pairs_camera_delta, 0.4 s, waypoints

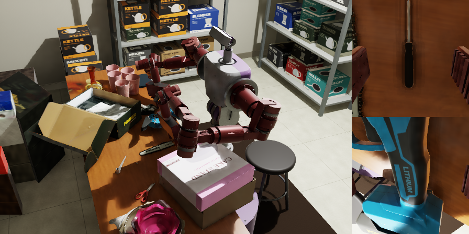R -76 -59 2135, 20 84 50, -75 -20 63, 75. L -10 122 1842, 20 74 64, 48 50 -72, 58. Camera 1256, 0 -83 -56

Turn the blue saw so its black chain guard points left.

R: position x=+16 y=+34 z=+29 rotation rx=+9.7 ry=-4.5 rz=+1.7 grip=-10 | L: position x=-23 y=+60 z=+33 rotation rx=-2.3 ry=-2.3 rz=+3.6 grip=-13
